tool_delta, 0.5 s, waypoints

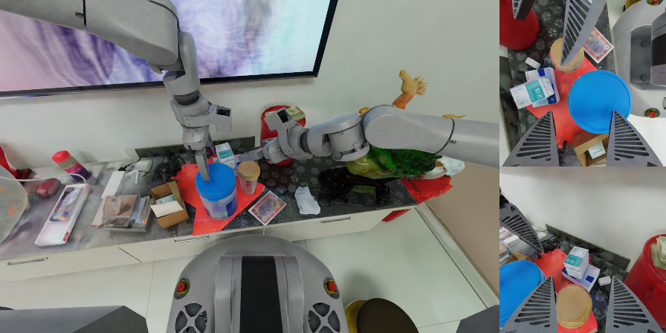R 9 499 475, -55 66 51, 72 6 70, 98. L -129 498 412, 4 100 0, 0 0 -100, 101. Base. Head 0 51. Camera 705, 0 78 63, 100 0 0

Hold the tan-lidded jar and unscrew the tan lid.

R382509503518540481502 L606467504499495547501 B500500498 E500500
